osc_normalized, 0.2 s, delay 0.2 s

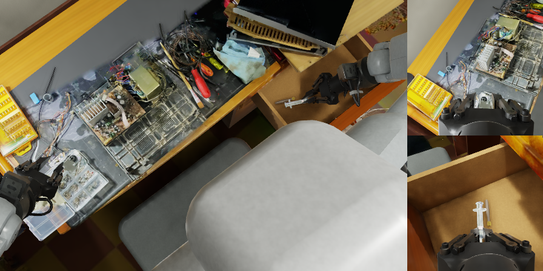R 199 -432 -129, 21 46 -86, 91 -42 0, 10. L 399 197 202, 34 -39 -86, -87 -47 -13, 31. Camera 97 18 1266, 14 -11 -98, -61 -80 0

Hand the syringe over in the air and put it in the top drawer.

[0.005, -0.005, 0.007, 0.000, 0.000, 0.000, 1.00, 0.000, 0.000, 0.000, 0.000, 0.000, 0.000, 0.29]
